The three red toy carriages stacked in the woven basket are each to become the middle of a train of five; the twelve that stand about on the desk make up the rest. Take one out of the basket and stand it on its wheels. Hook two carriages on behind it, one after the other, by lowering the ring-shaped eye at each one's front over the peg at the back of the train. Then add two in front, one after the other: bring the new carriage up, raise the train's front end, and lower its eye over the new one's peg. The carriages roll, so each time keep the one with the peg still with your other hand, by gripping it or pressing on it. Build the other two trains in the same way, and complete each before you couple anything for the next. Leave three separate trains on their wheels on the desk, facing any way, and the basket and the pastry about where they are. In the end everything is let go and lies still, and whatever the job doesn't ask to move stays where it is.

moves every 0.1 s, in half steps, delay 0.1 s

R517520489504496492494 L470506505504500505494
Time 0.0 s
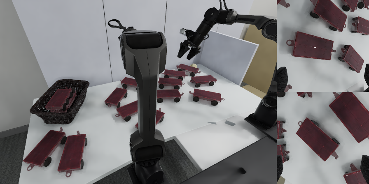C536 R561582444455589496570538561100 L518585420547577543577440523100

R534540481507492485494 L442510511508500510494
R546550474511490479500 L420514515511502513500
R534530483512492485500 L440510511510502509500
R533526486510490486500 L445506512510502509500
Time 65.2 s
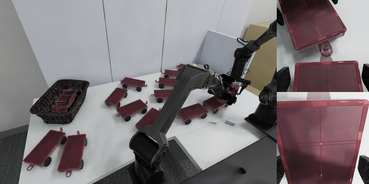C536 R642634439498599483577491437093 L623632420560572536551501414093

R490426508503496501500 L489430498
R471442509505482507500 L467448497498496505500
R454458508506468511500 L445474497496494508500
R439476503507458512500 L428498497493492511500
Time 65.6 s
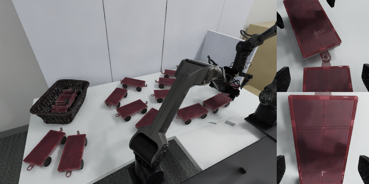C536 R640625440497599484581493441093 L621621419560571536551502414093

R435482498509454514500 L420510498493492511500
R434486495510454515500 L418510498493492511500
R434490490510454515500 L420506498495492510500
R434492484510456515500 L424504496496492508500
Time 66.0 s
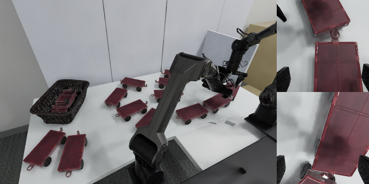C536 R630623439493599486593501463093 L609621418554576536554501416093

R434492484512456515500 L423504494496494508500
R435492479512454515500 L423502494496494508500
R435492479512454515500 L425502494495492508500
R435492475512454515500 L426502491495492508500
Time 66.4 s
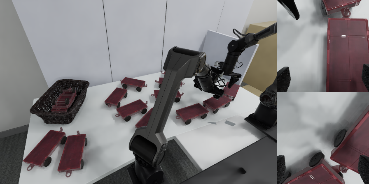C536 R620623435489599488599510488093 L597621416550579536557501418093

R436492472514456514500 L426504489495492508500
R438492470514456514500 L424506485495492508500
R439492469514456514500 L424506484492494507500
R441492467513454517500 L424506484492494507500
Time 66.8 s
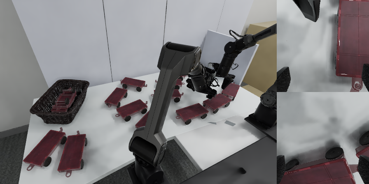C536 R610623430484598489597517514093 L586621414545582536561501421093

R442492464513454517500 L425506481493494509500
R446492463513456517500 L425506477492494507500
R447492462514456516500 L424506475492494507500
R447492462514456516500 L426508474492494507500
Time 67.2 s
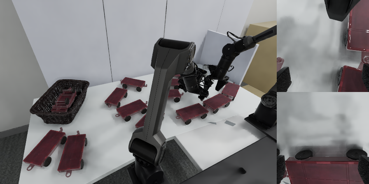C536 R601623423479597490589523540093 L574620411541584535564501423093

R444490463514456516500 L428508473489494506500
R443490466514456516500 L429508471489494506500
R441490467514456516500 L429506469489494506500
R441492467514456516500 L428506467489492506500
